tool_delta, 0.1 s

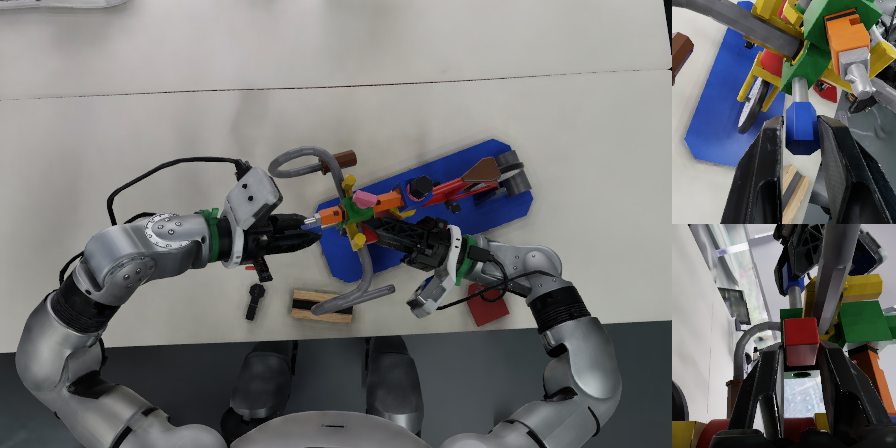R 34 688 99, -94 -19 27, 22 -97 9, 16. L -41 671 92, 86 49 14, 40 -48 -78, 16. Camera 862, -1 99 15, 100 1 0

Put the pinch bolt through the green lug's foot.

R500500500500500500484 L501500503500500500484
